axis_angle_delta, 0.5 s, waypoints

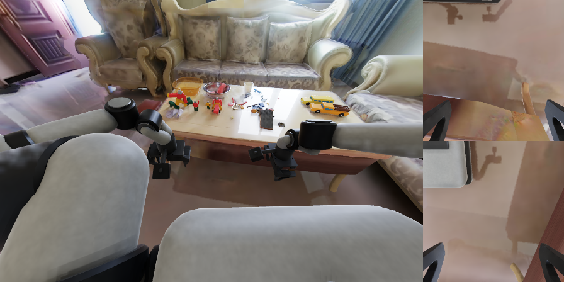R 344 -184 94, -1 -1 -100, 100 0 -1, 89. L 349 197 130, -1 4 -100, -2 100 4, 89. Base. Camera 65 61 538, 70 -2 -72, -2 -100 0

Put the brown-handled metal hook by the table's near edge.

right gripper: 8.9
base: 2.4 -0.4 0.0
